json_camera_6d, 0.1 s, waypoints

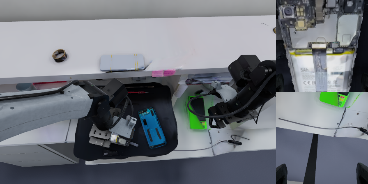R 289 100 507, -3 57 82, 96 -21 17, 82. L -106 149 558, 4 57 82, -22 81 -55, 91. Camera 570, 3 -56 -83
{"right": {"position": [0.289, 0.100, 0.507], "rotation": [-0.268, -0.796, 0.543, 0.963, -0.206, 0.172], "gripper": 0.082}, "left": {"position": [-0.106, 0.149, 0.558], "rotation": [0.974, 0.161, -0.156, -0.221, 0.809, -0.545], "gripper": 0.091}}

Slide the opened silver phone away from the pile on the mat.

{"right": {"position": [0.289, 0.100, 0.508], "rotation": [-0.269, -0.799, 0.537, 0.963, -0.211, 0.168], "gripper": 0.081}, "left": {"position": [-0.111, 0.157, 0.563], "rotation": [0.977, 0.167, -0.134, -0.213, 0.814, -0.541], "gripper": 0.091}}
